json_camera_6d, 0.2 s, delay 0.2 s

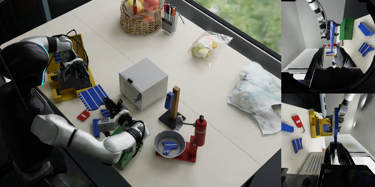R -124 26 1349, -63 -59 50, 0 -64 -77, 6. L -195 -44 1399, 52 66 -54, -1 64 77, 31. Camera 1200, 0 -65 -76
{"right": {"position": [-0.124, 0.026, 1.349], "rotation": [-0.775, 0.484, -0.405, -0.002, -0.644, -0.765], "gripper": 0.006}, "left": {"position": [-0.195, -0.044, 1.399], "rotation": [-0.852, 0.398, -0.340, -0.009, 0.638, 0.770], "gripper": 0.031}}

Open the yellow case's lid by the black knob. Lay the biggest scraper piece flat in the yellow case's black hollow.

{"right": {"position": [-0.124, 0.026, 1.349], "rotation": [-0.775, 0.484, -0.405, -0.002, -0.644, -0.765], "gripper": 0.000}, "left": {"position": [-0.177, -0.018, 1.387], "rotation": [-0.852, 0.402, -0.334, -0.001, 0.638, 0.770], "gripper": 0.030}}
